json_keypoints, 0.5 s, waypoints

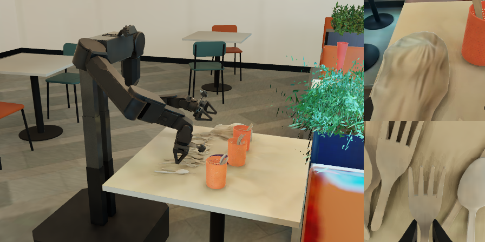R 404 -170 34, -22 -7 -97, 29 -96 0, 13. L 440 251 117, 92 5 -38, 4 -100 -2, 99. Camera 1003 -1722 833, -33 88 -34, 94 35 0
{"right": {"points": [430.7, -161.1, 151.3, 399.6, -153.8, 34.4, 409.2, -185.5, 34.6]}, "left": {"points": [328.8, 244.6, 162.4, 442.2, 191.2, 115.4, 437.0, 310.0, 118.3]}}

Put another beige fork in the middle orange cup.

{"right": {"points": [448.8, -147.5, 182.2, 426.2, -140.5, 63.7, 434.4, -166.9, 63.9]}}
